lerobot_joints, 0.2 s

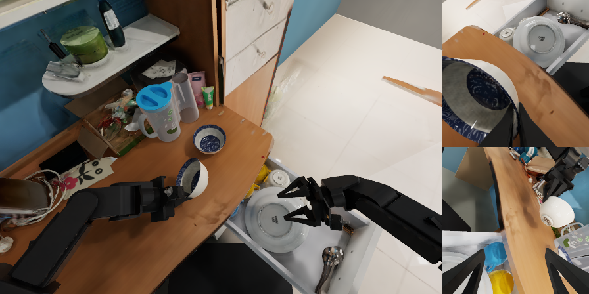R joints -6 42 43 -87 49 20 -63, 348 -138 104, -17 95 -28, 63 32 71, 71. L joints -8 -32 -15 106 3 -57 -20, 368 127 120, 25 -71 -66, -97 -15 -20, 6. Torso joints 0. Base. Camera 218 26 646, 50 2 -86, 1 -100 -2
{"right_j1.pos": -5.8, "right_j2.pos": 41.9, "right_j3.pos": 42.5, "right_j4.pos": -87.1, "right_j5.pos": 49.1, "right_j6.pos": 20.5, "right_j7.pos": -63.0, "right_grip.pos": 71, "left_j1.pos": -8.0, "left_j2.pos": -32.0, "left_j3.pos": -15.2, "left_j4.pos": 105.8, "left_j5.pos": 2.8, "left_j6.pos": -57.2, "left_j7.pos": -19.7, "left_grip.pos": 6, "t1.pos": 0.0, "forward.pos": 0.0, "left.pos": 0.0, "turn_left.pos": 0.0}

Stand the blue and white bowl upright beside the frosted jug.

{"right_j1.pos": -5.3, "right_j2.pos": 44.1, "right_j3.pos": 42.6, "right_j4.pos": -88.2, "right_j5.pos": 54.1, "right_j6.pos": 15.0, "right_j7.pos": -62.0, "right_grip.pos": 72, "left_j1.pos": -5.3, "left_j2.pos": -32.4, "left_j3.pos": -16.3, "left_j4.pos": 105.8, "left_j5.pos": 3.0, "left_j6.pos": -58.7, "left_j7.pos": -25.6, "left_grip.pos": 0, "t1.pos": 0.0, "forward.pos": 0.0, "left.pos": 0.0, "turn_left.pos": 0.0}
